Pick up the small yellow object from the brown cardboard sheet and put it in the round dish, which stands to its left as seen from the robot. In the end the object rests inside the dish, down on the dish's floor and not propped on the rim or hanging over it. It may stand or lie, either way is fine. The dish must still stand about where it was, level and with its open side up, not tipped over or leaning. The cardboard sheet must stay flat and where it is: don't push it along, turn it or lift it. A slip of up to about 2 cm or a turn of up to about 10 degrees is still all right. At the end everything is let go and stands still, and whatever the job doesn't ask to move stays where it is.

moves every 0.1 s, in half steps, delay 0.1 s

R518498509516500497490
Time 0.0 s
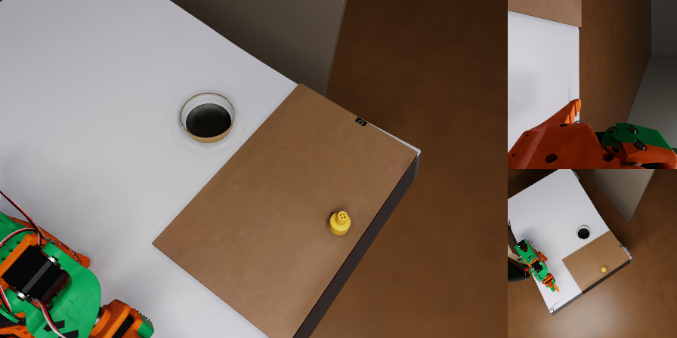C563 R485622260569557455452582532116

R535498516531502496490
R541494521535502496482
R543496523535504497487
R543496528536504500481
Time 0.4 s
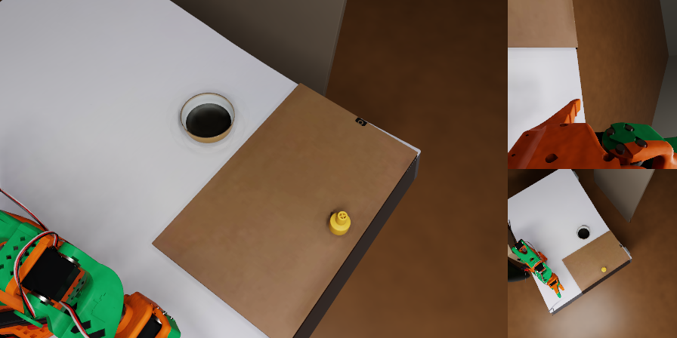C563 R491622263568565467454573550100

R543496530534506499487
R543496534534506499481
R544498537534508501487
R542500542534508506480
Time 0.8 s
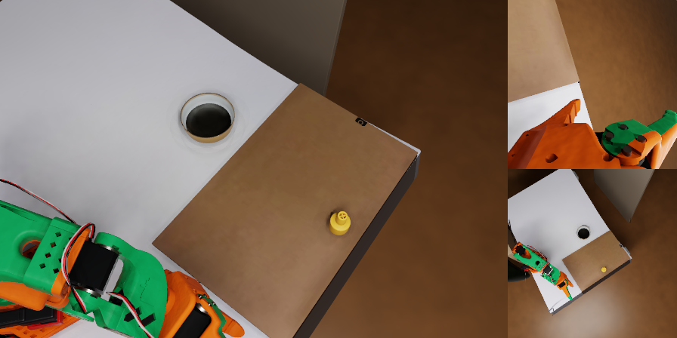C563 R500621270567572482457557570077

R541502546534510506486
R537506551533510508480
R534510554532510511486
R531510556530512511485
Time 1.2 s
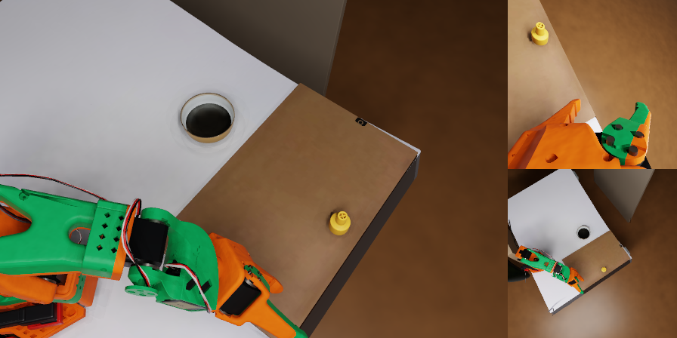C563 R509621280565576496462537585054

R529510557528512510491
R523510555524510511495
R518510546520508509500
R513512536514508507500
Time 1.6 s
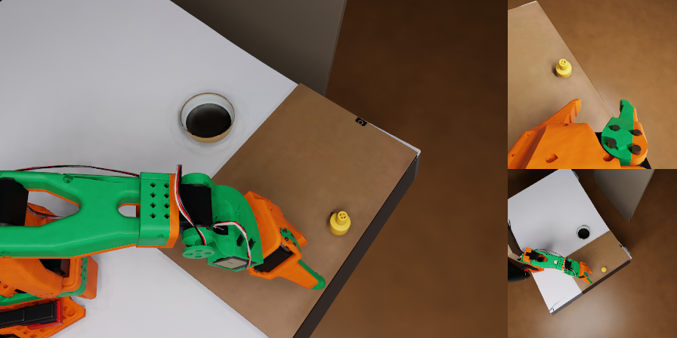C563 R515622292560580507468516593042

R505508521509504505500
R502508518507504505500
R503510520509504505500
R503510520506502506500
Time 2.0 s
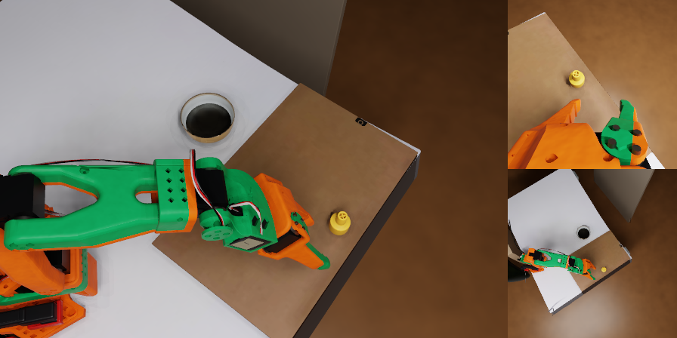C563 R516623297559580511471508595042

R503508516505502504500
R502508513505504504500
R503508516505504504500
R503506516505502504500
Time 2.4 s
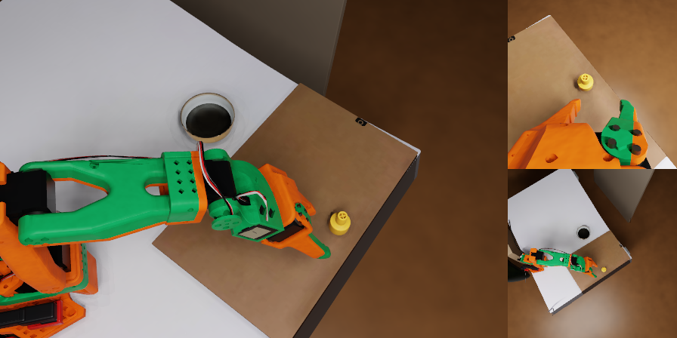C563 R517624300557581513473504596042

R502506513505502504500
R502506507
R499506502
R497506501
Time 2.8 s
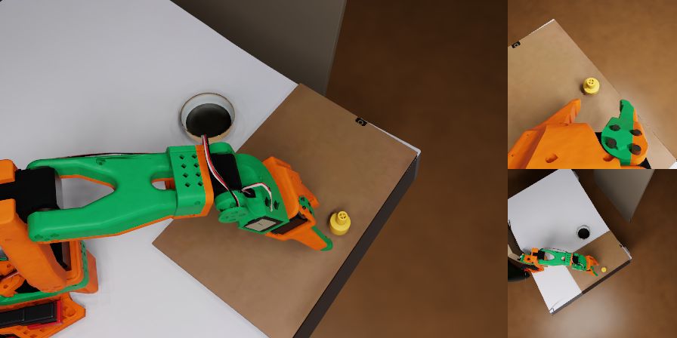C563 R518624302557581514474501597042

R497506501
R497506501
R497506501
R497506501
R497506501
R497506501
R497506501
R499506502
R497506501
R497506501
R497506501
R508518507
R519532511
R527540514
R533538514501498498500
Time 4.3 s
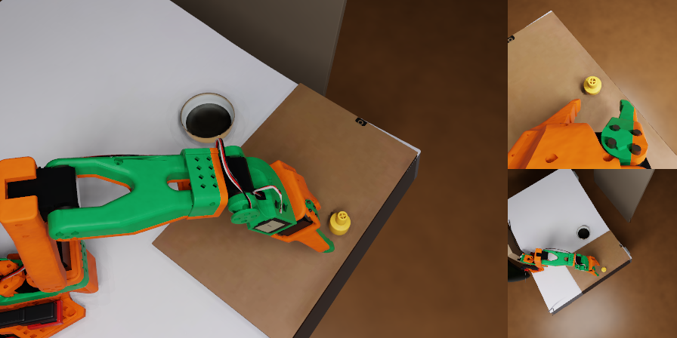C563 R520629303554583514474501597042

R528532512
R523524508
R515516505
R509510503
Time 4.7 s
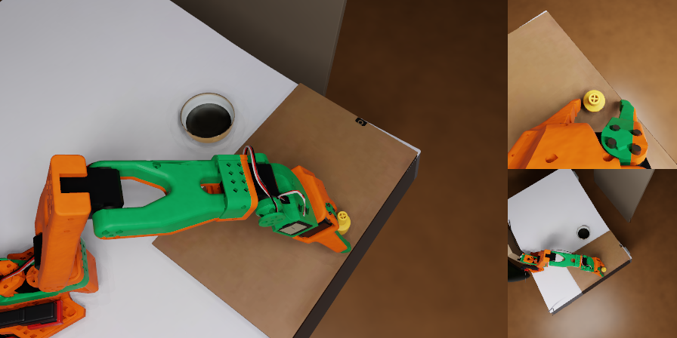C563 R525634304554583514474501596042

R505504504501500498460
R503502503501500498460
R501504503501500498473
R501504503500500500480
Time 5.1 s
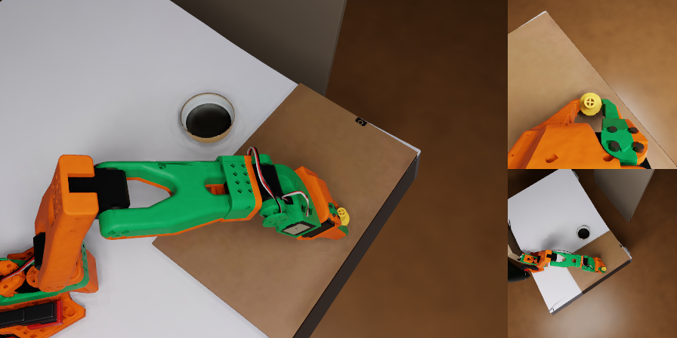C563 R526635305555582514474501596022

R499504502500500500480
R499504502500500500480
R499490502
R499474502
R493454502
R488442498
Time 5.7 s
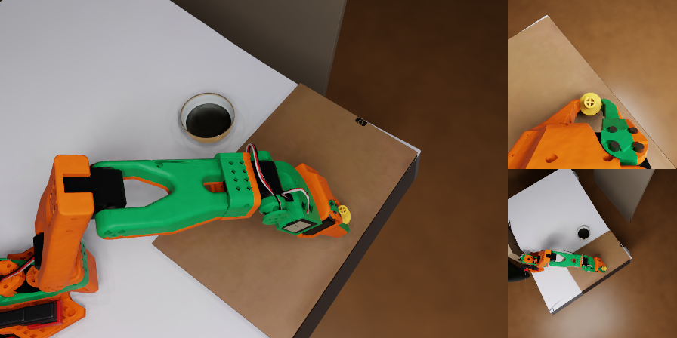C563 R525632305555582514474501596022

R492466499
R497492501
hold
hold
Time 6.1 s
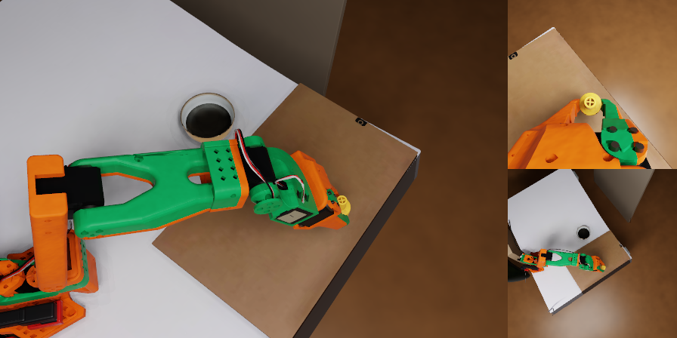C563 R524626304556582515474501596022

R483498517499492502490
R467496533499486502490
R454498539499482502490
R448500539499480502490
R446500538500478500490
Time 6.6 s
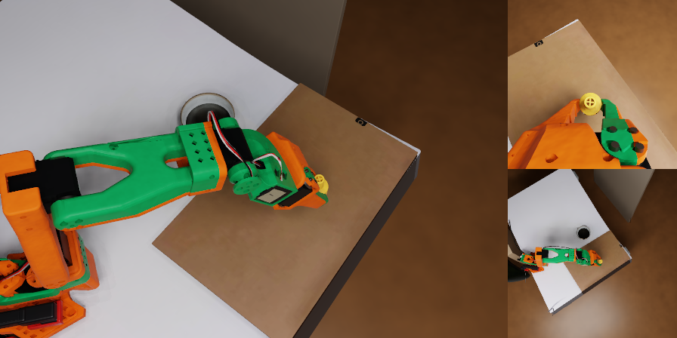C563 R517624311553583520463501593022

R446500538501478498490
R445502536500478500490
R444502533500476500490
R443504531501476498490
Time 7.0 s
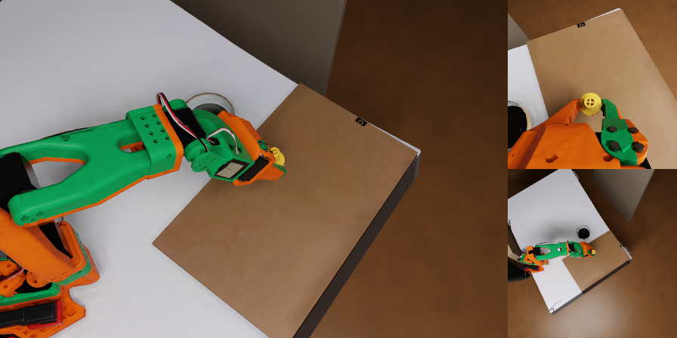C563 R505624319548583529448501585022

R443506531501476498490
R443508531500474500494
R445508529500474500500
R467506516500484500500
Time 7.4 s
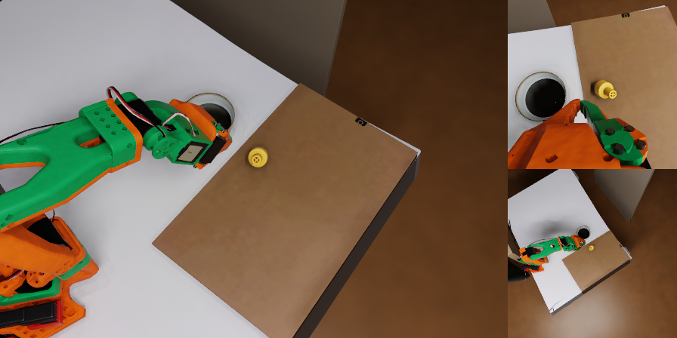C563 R493625326542582538432501573000

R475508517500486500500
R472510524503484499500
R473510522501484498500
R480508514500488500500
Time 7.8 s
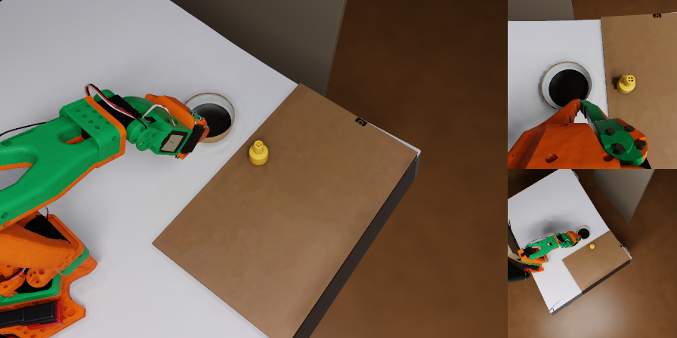C563 R487626330537582543424501565000

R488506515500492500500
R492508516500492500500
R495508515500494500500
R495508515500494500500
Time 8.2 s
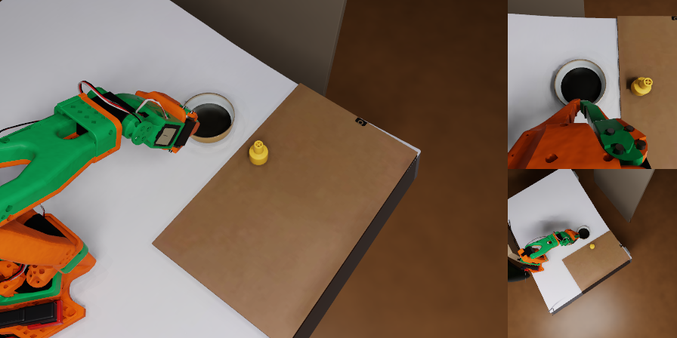C563 R484628333534583545420501560000

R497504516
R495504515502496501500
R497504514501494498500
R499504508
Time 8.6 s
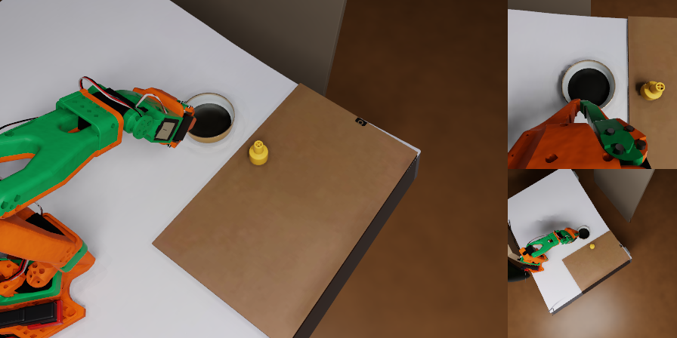C563 R483629335532583546417501557000

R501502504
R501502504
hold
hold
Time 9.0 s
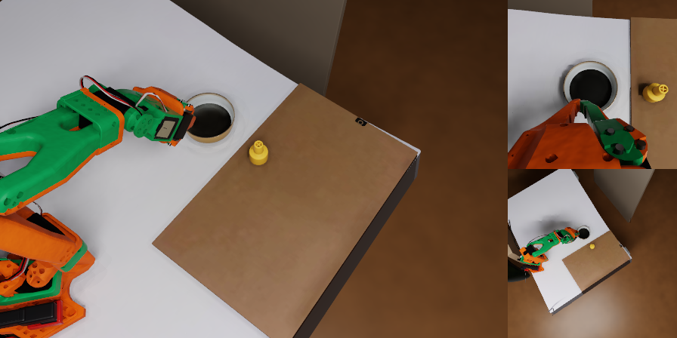C563 R482629336532583546417501556000

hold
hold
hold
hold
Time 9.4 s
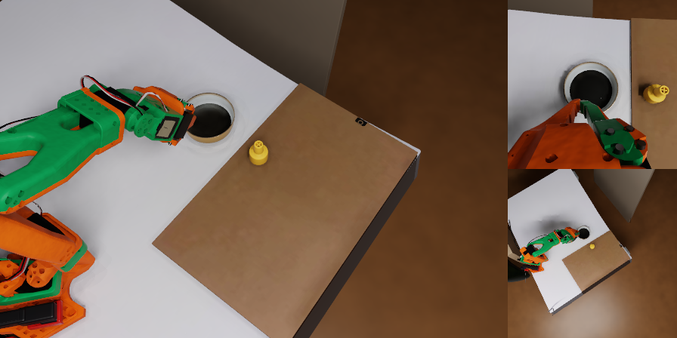C563 R483629336532582547417501556000

hold
R513492481500510500514
R525484466500520500508
R529484455500524500512
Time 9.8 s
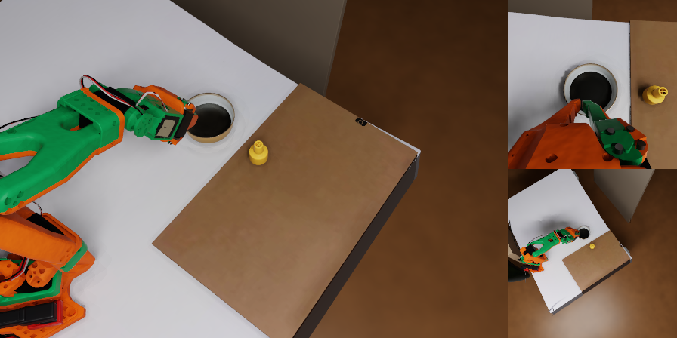C563 R484628335534581547418501558006

R525488454497522501506
R514496467497516503505
R509498474497514503514
R513498470497514503513
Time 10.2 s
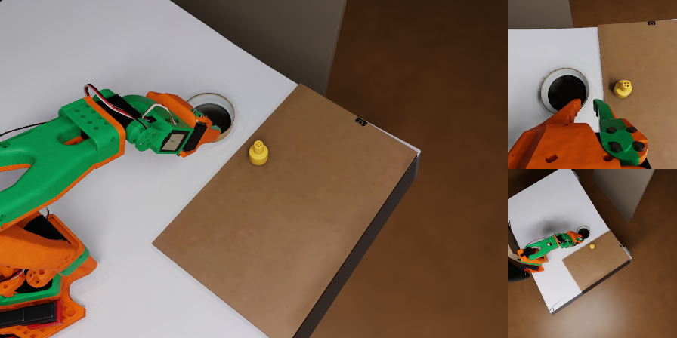C563 R489624329541580544426501567017

R513498470497514503508
R509500474497512503500
R506500483499508502500
R506504489499506502514
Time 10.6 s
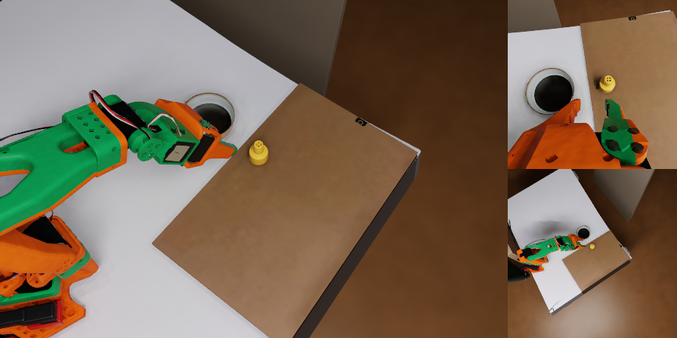C563 R492623325544580540431501573027

R510508491497506503514
R512508491497506501509
R512510491499508504500
R513506492499508502500
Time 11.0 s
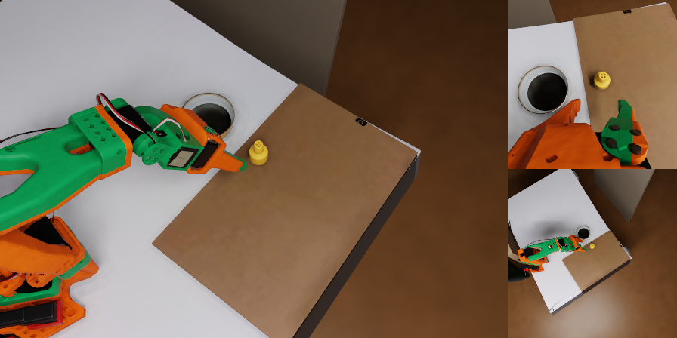C563 R492625324543582537434501575040

R508502494
R506500496
R503500497
R501502496
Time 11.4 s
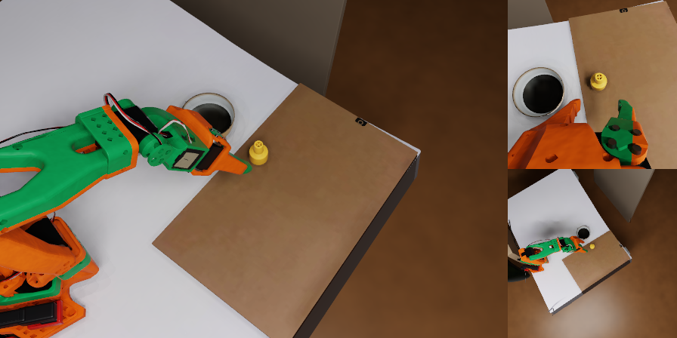C563 R494626323543582536435501576040

R503500497
R503500497
R501502496
R501500496
R501502496
R501502496
R502500494
R501500496
R501500496
R515514501
R528526506500506500500
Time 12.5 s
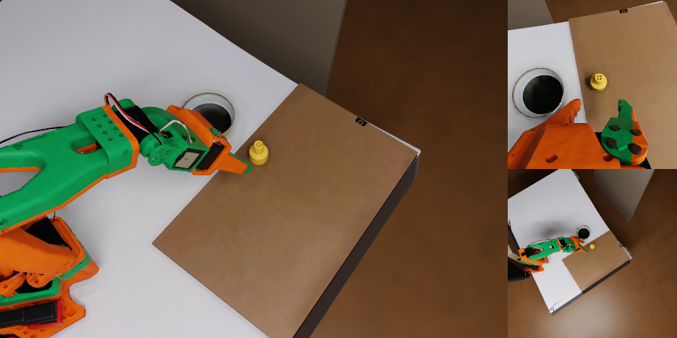C563 R494626324544582537435501576040

R535530510500506500500
R535534515
R528528512
R523522508
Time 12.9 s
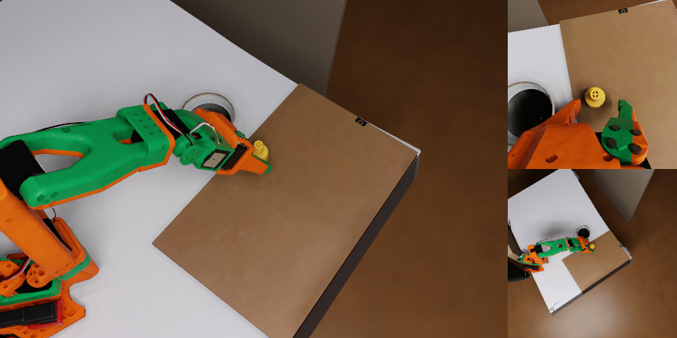C563 R500633327544582536436501577040

R516512503
R508506501
R507502498500504500460
R503502497500502500460
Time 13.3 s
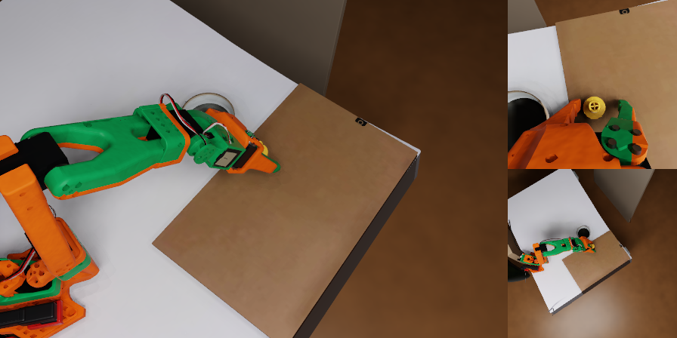C563 R503635329544582535437501577034

R502502494500502500474
R502502494500502500480
R502502494499502502480
R502502494499502502480
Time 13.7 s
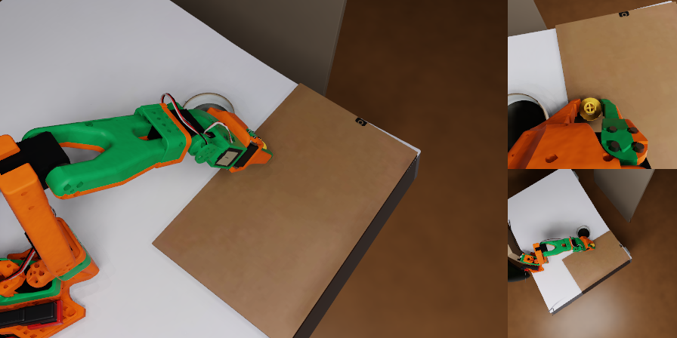C563 R503635329545582536437501577022

R500488494
R498472493
R495452490
R491440488
R497462490
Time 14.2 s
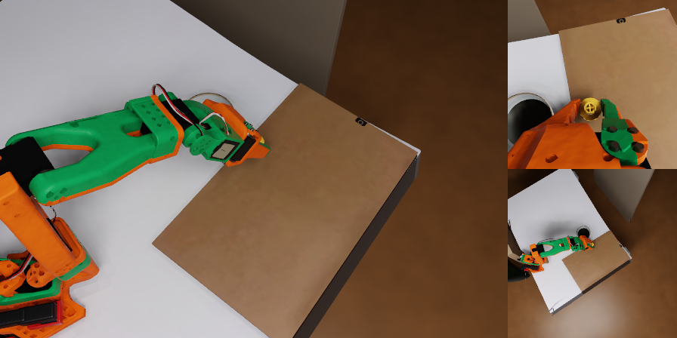C563 R502628328545582536437501577022

R502488494
R500500494
R500500494
R500500494
R500500494
R500500494
R500500494
R499500496
R500498494
R500500494
R500500494
R500500494
R480498502499494502490
R461496508499486502490
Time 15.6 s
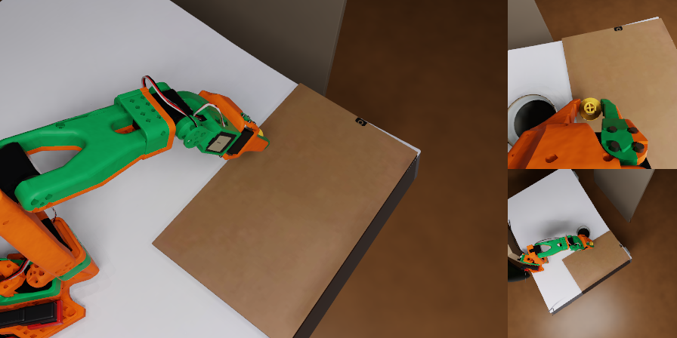C563 R502625328546581537437501577022

R445500510497482501490
R440504513497478503490
R464504506497488501490
R472506507499490502490
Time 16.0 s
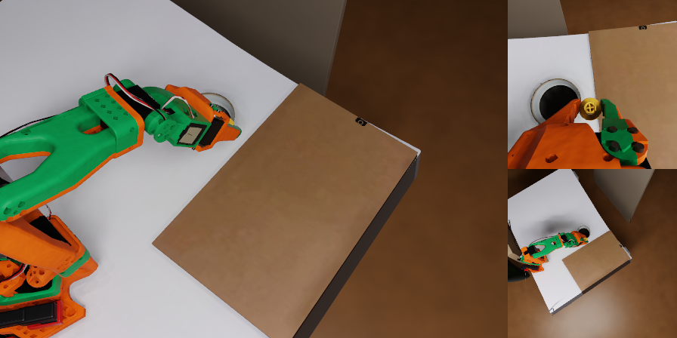C563 R493624331541581542428501569022

R469508510499486502490
R469508510497486501490
R478504507499490502490
R487504508500494500490
